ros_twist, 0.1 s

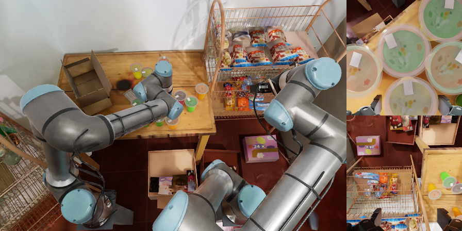R 371 -385 408, 47 1 -88, -1 100 1, 88. L 514 3 76, 0 0 -100, 61 79 0, 87. Camera -91 -28 1066, 48 -1 -88, -2 -100 0

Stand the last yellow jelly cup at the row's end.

right_twist: {linear: {x: 0.000, y: 0.000, z: 0.000}, angular: {x: 0.00, y: 0.00, z: 0.00}}
right_gripper: {position: 0.088}
left_twist: {linear: {x: 0.000, y: 0.000, z: 0.000}, angular: {x: 0.00, y: 0.00, z: 0.00}}
left_gripper: {position: 0.084}
